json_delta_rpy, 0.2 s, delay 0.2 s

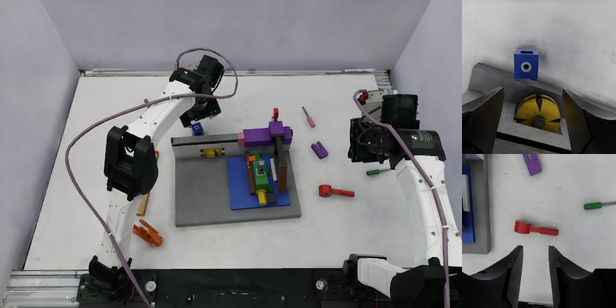R 279 -307 221, 60 8 -79, 11 -99 -2, 28. L 471 106 111, 46 17 -87, 42 -90 5, 66. Camera -168 9 954, 52 0 -86, -1 -100 0

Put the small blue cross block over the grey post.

{"right": {"position": {"x": -1.3, "y": -8.4, "z": 0.4}, "rotation": {"roll": -0.2, "pitch": -1.0, "yaw": 0.4}}, "left": {"position": {"x": -0.4, "y": 0.0, "z": -0.3}, "rotation": {"roll": 0.2, "pitch": 0.0, "yaw": -0.1}}}
